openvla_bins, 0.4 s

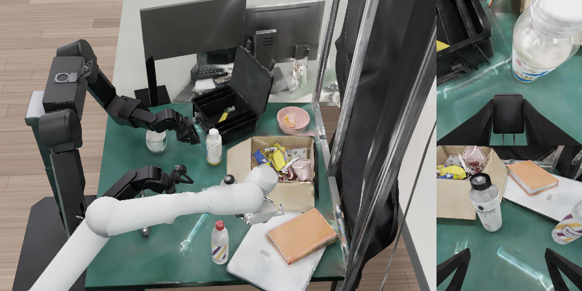R -103 171 2028, 85 34 41, 5 72 -69, 90. L -97 -32 2328, 62 47 63, 12 74 -67, 34. Camera 1769, 0 -69 -72

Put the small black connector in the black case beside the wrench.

128 128 128 128 128 128 231 142 99 145 128 124 114 56
